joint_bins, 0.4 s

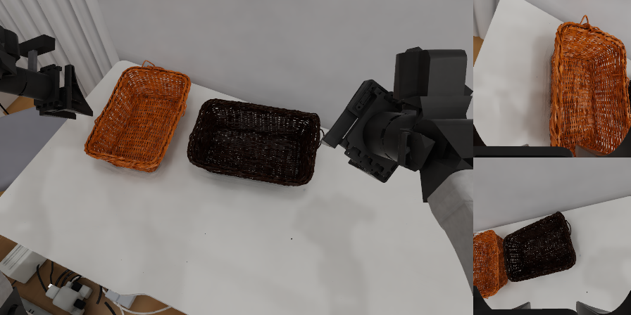R joints 23 109 107 -47 -4 36, 431 -77 328, 58 32 -75, -5 -90 -42, 56. L joints 35 133 103 -40 34 12, 443 502 126, 55 -30 -78, 15 -88 45, 57. Camera 91 -44 802, 48 20 -85, 38 -93 0

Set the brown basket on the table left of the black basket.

128 128 128 128 128 128 192 128 128 128 129 128 127 196
